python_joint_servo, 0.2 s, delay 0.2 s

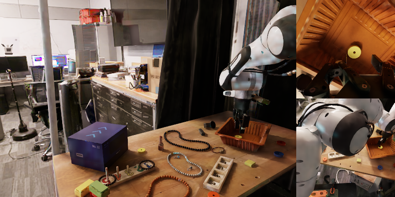R joints -32 35 -16 -94 12 126 -97, 479 -485 54, -2 1 -100, -69 73 2, 55. Camera 128 478 466, 70 -67 -25, -69 -72 -3
arm.servo_j([-0.556, 0.617, -0.283, -1.634, 0.217, 2.198, -1.689])
arm.gripper.move(0.055)

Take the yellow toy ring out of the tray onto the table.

arm.servo_j([-0.561, 0.657, -0.274, -1.637, 0.228, 2.258, -1.696])
arm.gripper.move(0.054)
